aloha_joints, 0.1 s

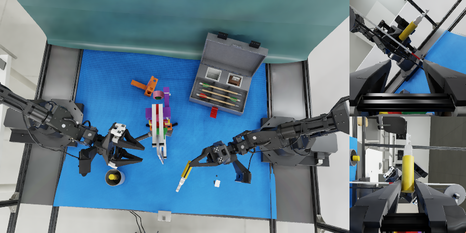R joints 12 -13 56 -22 -51 -78, -142 -82 277, -47 88 6, -4 -9 100, 17. L joints -22 -18 56 -12 -39 58, -123 84 280, -24 -97 0, -63 16 -76, 45. Camera -195 -21 1047, 25 1 -97, 8 -100 1
[-0.377, -0.322, 0.981, -0.212, -0.680, 1.018, 0.67, 0.215, -0.229, 0.977, -0.381, -0.888, -1.355, 0.26]

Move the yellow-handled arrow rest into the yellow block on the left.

[-0.385, -0.290, 0.892, -0.109, -0.601, 1.111, 0.67, 0.155, -0.198, 0.876, -0.625, -0.896, -1.184, 0.00]
